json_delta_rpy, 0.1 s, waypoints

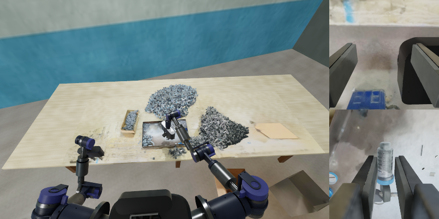R 617 -109 57, 1 0 -100, 84 54 1, 15. L 423 460 124, 3 -2 -100, 0 -100 2, 49. Camera -100 -60 1252, 67 -2 -75, -6 -100 -2

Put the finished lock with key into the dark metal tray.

{"right": {"position": {"x": 0.0, "y": 0.0, "z": -11.1}, "rotation": {"roll": 0.2, "pitch": -0.3, "yaw": -0.1}, "grip": 0.14}, "left": {"position": {"x": 0.6, "y": -0.1, "z": 0.0}, "rotation": {"roll": -0.2, "pitch": 0.1, "yaw": 0.1}, "grip": 0.53}}
